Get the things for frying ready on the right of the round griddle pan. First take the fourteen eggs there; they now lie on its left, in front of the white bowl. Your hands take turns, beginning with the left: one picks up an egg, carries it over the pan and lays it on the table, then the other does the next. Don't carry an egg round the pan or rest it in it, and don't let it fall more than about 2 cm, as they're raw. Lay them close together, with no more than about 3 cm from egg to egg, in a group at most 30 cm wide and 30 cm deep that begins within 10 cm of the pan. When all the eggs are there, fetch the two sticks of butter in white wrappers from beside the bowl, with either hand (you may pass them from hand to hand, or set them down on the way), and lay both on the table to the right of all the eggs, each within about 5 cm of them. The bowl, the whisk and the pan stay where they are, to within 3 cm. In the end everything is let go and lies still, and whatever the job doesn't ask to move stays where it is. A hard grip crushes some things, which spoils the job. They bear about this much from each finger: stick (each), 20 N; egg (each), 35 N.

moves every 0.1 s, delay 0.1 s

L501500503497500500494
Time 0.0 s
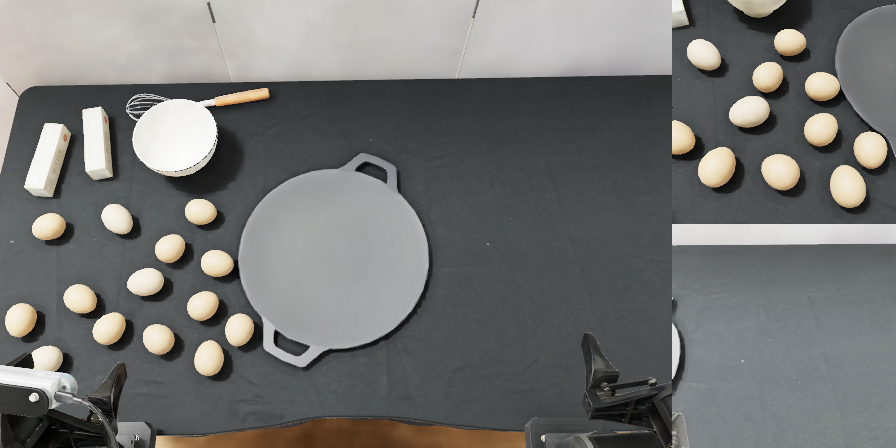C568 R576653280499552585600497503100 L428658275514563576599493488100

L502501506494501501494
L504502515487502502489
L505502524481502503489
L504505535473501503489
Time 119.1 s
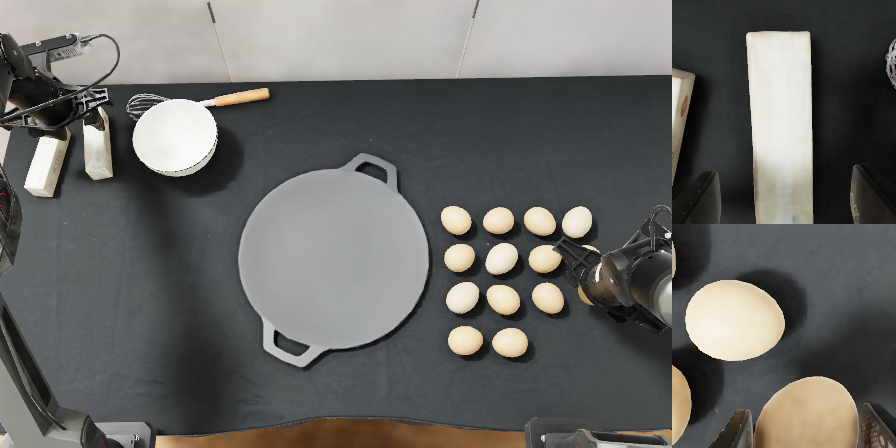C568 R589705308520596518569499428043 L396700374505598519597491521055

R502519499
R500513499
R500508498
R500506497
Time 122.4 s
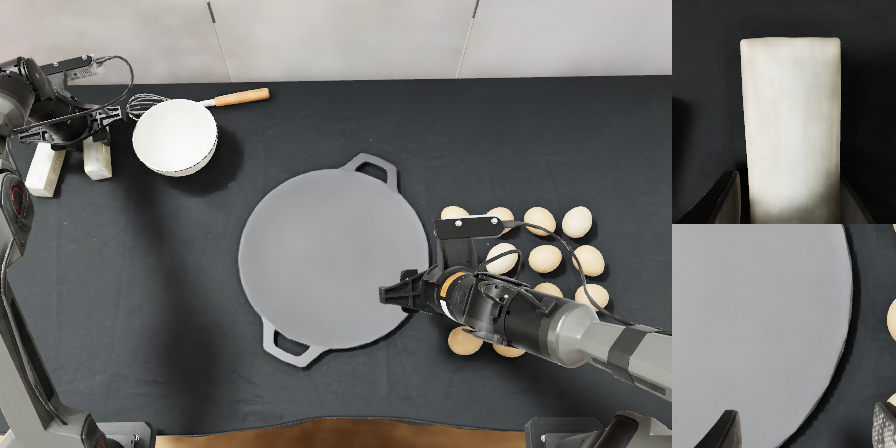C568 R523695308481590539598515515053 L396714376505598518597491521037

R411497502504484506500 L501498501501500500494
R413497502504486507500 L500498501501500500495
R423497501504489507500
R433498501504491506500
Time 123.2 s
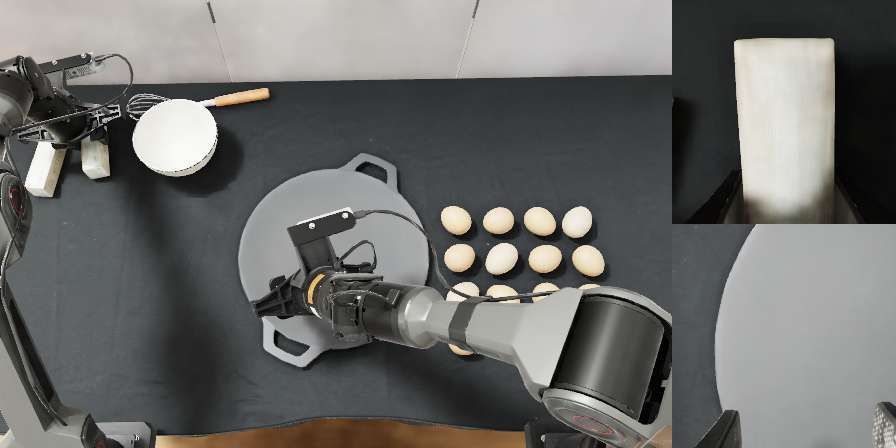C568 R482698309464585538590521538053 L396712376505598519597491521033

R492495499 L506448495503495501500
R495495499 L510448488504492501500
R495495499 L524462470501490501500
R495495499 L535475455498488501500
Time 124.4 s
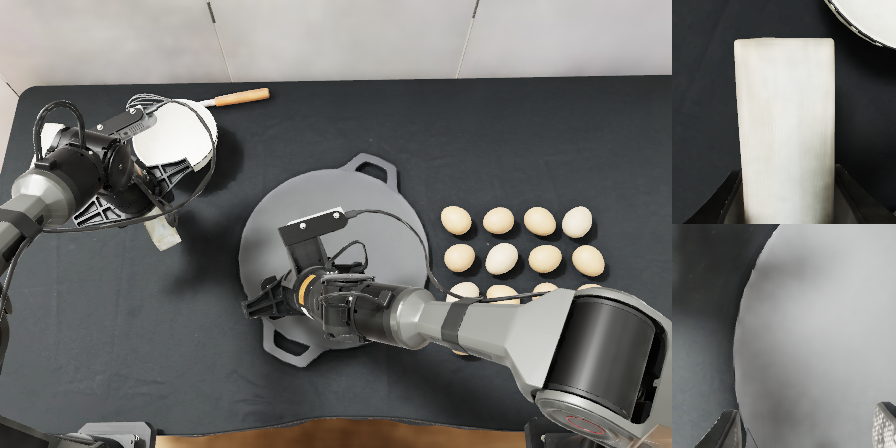C568 R479696309463585538589522539053 L433691333495598520586494550033

L537522457499502502500
L528533467495503504500
L516539483495502504500
L506543492495501504500
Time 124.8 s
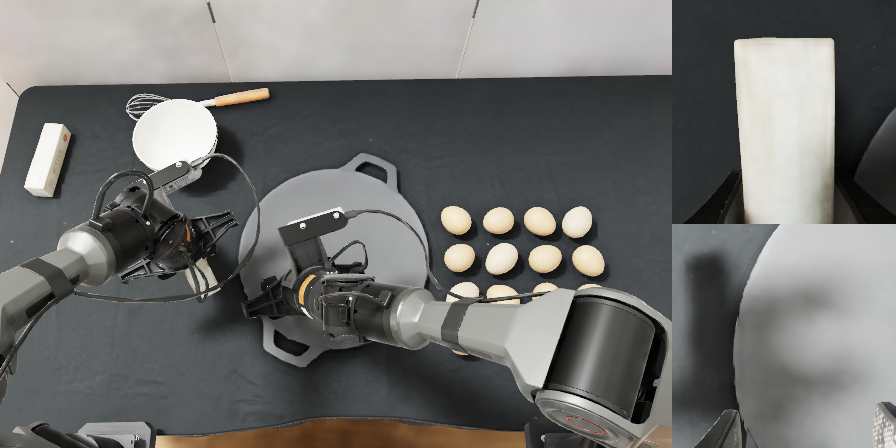C568 R479696309463585538589522539053 L446698319494598518587496549033

L501538498497501503500
L499532500
L499522501500500501500
L498515503
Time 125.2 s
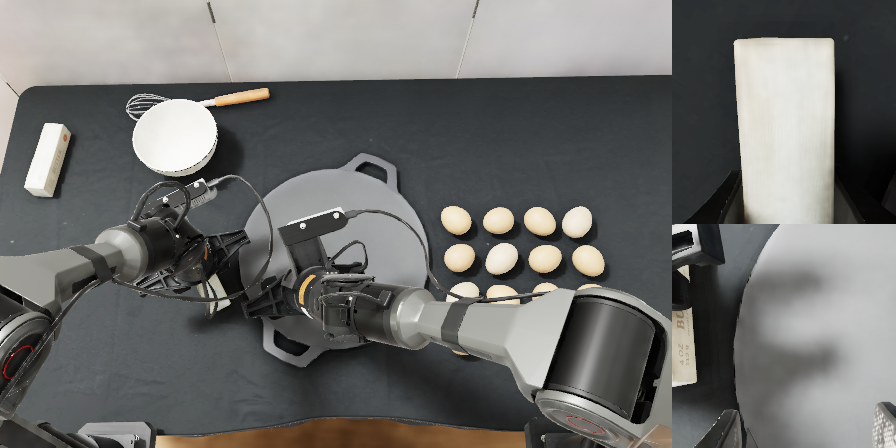C568 R479696309463585538589522539053 L447710317492599515587499549033

L498509502
L497506501
L497504500
L497503499
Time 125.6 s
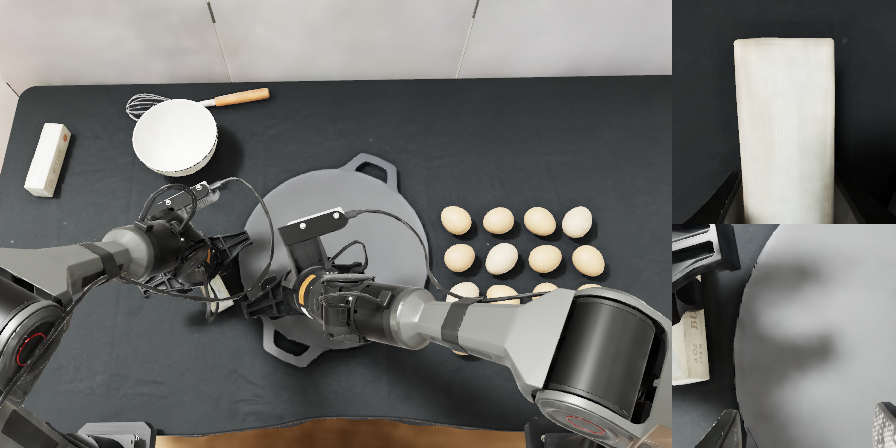C568 R479696309463585538589522539053 L447712318493598516587498549033

L497503499
L497503499
L497503499
L498502500
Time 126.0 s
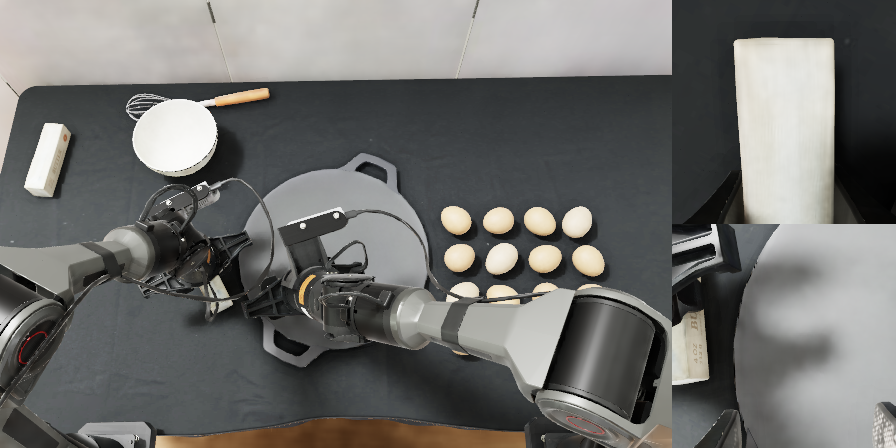C568 R479696309463585538589522539053 L447713318492598516587499549033

hold
hold
hold
hold
L501491501500499500514
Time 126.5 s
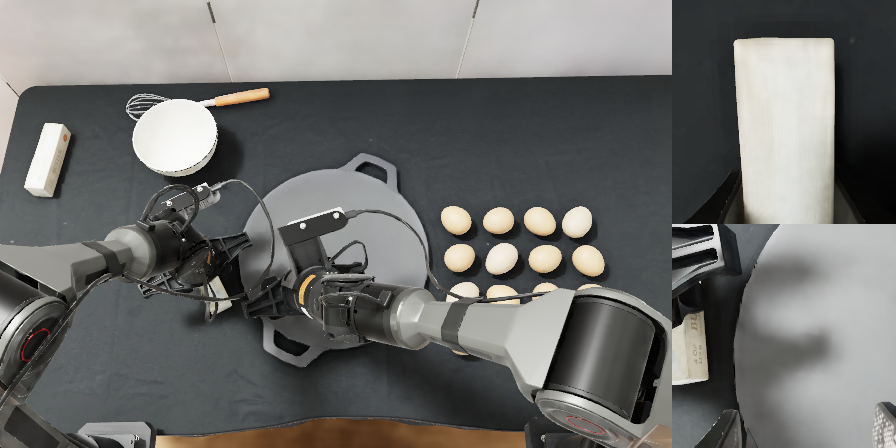C568 R479696309463585538589522539053 L447713318492598515587500548033

L502483502501500499510
L503469502
L502458501502501498500
R494499502501499499500 L492460505503501498500
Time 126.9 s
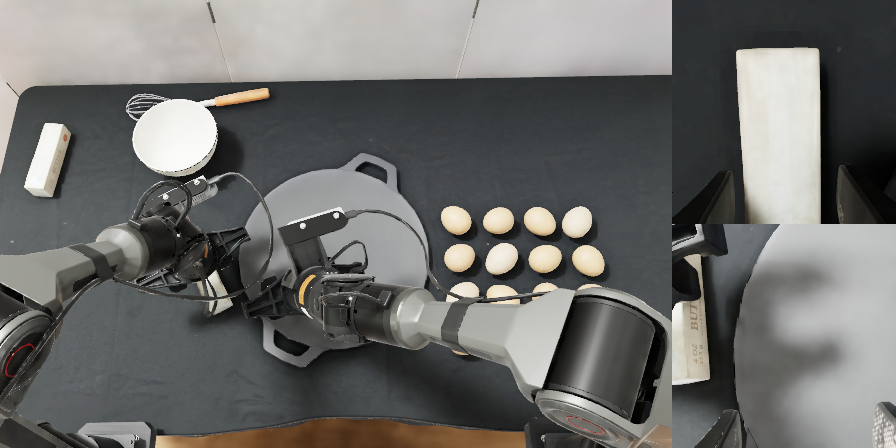C568 R479696309463585538589522539053 L447707319492598517588499548043

R488499503501499498500 L482467510504501498500
R476500505502498493500 L464476523502501500500
R467502507503497488500 L451481534499502502500
R460503508501497484500 L441486542496506502500
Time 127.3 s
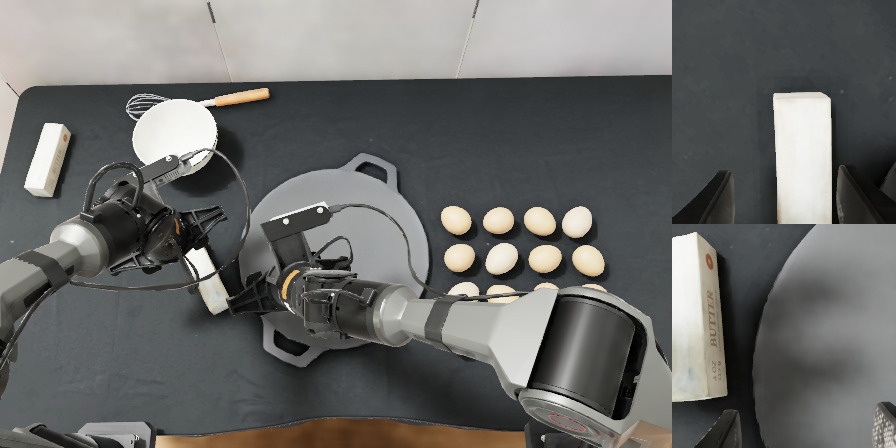C568 R473695311465585539590519540053 L438697324492598521588497548043

R458503508499497481500 L437493544493511502500
R460505507496497483500 L436498544492517501509
R463506505493496485500 L437500544492522500509
R469509504493496490500 L438501545494525498505
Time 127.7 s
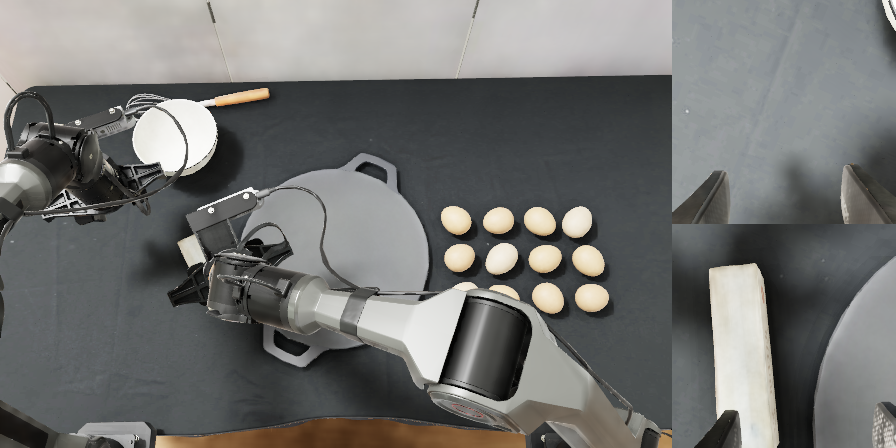C568 R457695314478590539590504543053 L415694339491599515592503538049

R475511502493495493500 L438501546497527497500
R485514501495496495500 L439502546501527497500
R492515501496498496500 L440502546503527498500
R499512502497499497500 L449505540504522499500
